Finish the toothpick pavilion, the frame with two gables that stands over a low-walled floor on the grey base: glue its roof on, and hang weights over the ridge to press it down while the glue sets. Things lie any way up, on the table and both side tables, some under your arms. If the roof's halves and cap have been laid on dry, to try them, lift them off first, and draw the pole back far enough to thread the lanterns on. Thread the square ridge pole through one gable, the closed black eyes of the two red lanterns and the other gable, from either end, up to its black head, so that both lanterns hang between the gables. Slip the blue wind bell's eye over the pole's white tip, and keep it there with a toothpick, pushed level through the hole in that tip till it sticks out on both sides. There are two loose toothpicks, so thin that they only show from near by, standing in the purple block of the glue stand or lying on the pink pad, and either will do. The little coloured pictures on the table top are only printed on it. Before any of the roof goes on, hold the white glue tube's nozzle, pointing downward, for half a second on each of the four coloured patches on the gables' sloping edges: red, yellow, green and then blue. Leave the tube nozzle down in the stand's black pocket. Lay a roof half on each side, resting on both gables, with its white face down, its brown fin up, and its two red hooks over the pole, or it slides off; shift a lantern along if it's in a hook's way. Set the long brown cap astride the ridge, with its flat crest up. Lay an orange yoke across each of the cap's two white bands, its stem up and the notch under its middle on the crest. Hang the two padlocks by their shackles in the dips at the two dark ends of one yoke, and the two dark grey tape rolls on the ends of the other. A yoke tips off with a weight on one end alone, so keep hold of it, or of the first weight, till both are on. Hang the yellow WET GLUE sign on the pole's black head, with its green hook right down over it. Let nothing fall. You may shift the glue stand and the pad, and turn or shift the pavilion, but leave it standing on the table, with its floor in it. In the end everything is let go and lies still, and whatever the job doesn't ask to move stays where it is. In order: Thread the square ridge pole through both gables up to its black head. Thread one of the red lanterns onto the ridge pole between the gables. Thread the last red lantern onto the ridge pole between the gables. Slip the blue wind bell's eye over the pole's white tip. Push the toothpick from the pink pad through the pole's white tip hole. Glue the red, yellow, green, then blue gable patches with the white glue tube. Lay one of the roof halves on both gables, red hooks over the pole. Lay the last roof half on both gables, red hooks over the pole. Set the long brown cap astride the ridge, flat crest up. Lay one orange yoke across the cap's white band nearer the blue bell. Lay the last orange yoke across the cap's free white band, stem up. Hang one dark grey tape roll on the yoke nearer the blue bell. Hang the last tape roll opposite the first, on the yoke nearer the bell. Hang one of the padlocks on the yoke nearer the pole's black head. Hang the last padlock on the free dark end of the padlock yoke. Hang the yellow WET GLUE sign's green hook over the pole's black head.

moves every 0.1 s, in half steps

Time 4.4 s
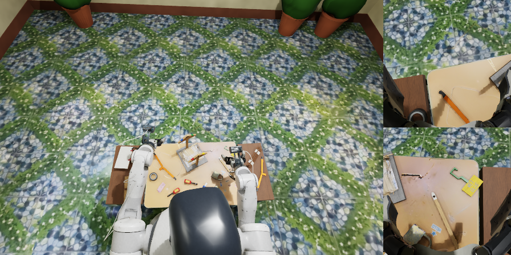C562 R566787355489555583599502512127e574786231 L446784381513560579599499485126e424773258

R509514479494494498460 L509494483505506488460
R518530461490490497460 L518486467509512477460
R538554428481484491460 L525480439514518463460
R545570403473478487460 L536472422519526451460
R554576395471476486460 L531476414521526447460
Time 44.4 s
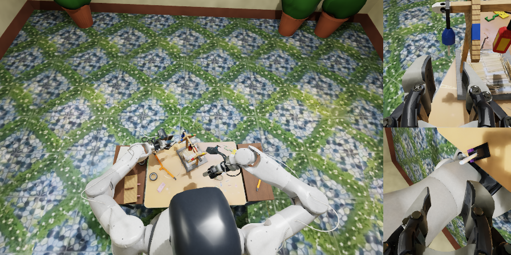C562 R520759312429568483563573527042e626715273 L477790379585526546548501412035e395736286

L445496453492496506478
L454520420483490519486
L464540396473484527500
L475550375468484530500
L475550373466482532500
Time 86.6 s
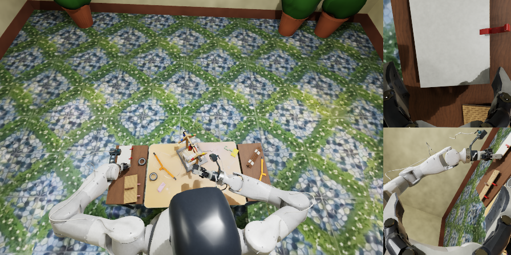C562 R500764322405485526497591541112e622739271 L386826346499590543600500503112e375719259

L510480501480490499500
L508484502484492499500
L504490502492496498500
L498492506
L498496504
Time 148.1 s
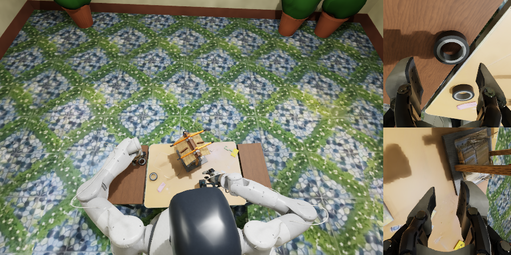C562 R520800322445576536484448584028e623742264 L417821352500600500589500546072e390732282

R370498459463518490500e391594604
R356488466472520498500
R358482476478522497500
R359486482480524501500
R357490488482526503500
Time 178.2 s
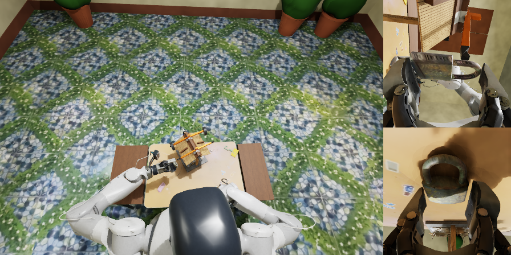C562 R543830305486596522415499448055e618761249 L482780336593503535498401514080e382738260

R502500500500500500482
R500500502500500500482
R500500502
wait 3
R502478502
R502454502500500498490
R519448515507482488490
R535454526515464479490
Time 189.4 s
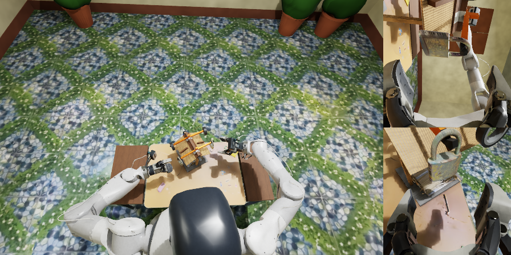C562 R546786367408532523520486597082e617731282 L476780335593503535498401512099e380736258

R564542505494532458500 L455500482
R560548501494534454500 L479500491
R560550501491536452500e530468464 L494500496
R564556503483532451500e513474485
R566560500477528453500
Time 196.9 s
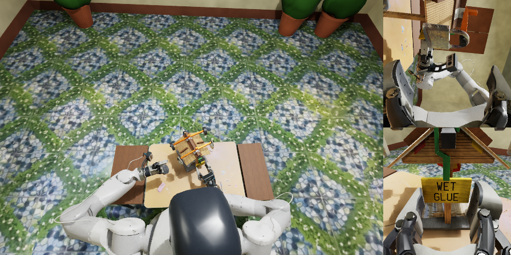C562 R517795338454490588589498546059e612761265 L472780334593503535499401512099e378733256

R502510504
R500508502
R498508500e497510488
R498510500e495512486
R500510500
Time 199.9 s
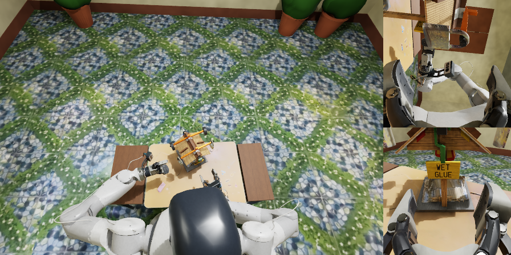C562 R525796328455489588589498545080e618759255 L472780334593503535499401512099e378733256

hold
hold
hold
hold
hold
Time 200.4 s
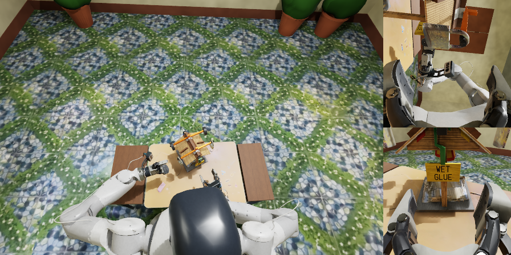C562 R525796328455489588589498545080e618759255 L472780334593503535499401512099e378733256

hold
hold
hold
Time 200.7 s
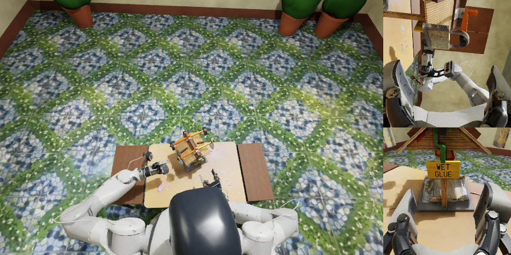C562 R525796328455489588589498545080e618759255 L472780334593503535499401512099e378733256

hold
hold
hold
hold
hold
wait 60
done
